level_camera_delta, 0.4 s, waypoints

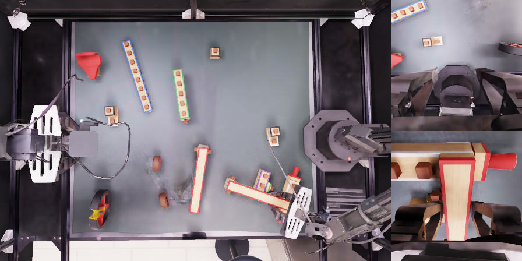R 254 801 -189, -36 93 12, -33 0 -94, 31. L -285 579 -4, 3 100 -1, 0 -1 -100, 54. Camera 846, 1 100 4, 100 -1 0

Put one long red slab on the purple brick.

R501506503501501500469 L505505502501499503500
